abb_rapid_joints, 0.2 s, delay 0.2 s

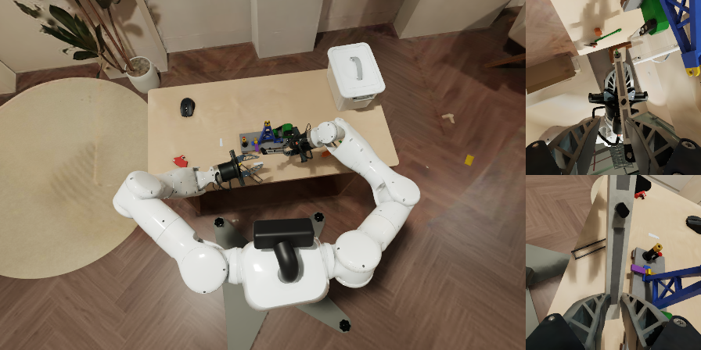R joints -26 -44 18 -85 18 4 60, 468 -61 159, 7 65 -76, 92 24 29, 17. L joints -12 -45 66 -98 123 59 -4, 402 49 214, 31 -95 -3, 91 28 31, 26. Camera -32 48 1280, 33 -1 -94, -5 -100 0
T_ROB_R: MoveAbsJ [-26.4,-43.9,18.1,-84.9,18.5,4.4,60.1], vmax, fine, tool0;
T_ROB_R: g_MoveTo 17.4;
T_ROB_L: MoveAbsJ [-11.7,-44.8,66.1,-97.8,123.4,59.4,-4.4], vmax, fine, tool0;
T_ROB_L: g_MoveTo 26.1;

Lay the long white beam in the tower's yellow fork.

T_ROB_R: g_MoveTo 0.0;
T_ROB_L: MoveAbsJ [-2.1,-38.1,53.4,-95.8,115.9,59.3,7.8], vmax, fine, tool0;
T_ROB_L: g_MoveTo 26.7;
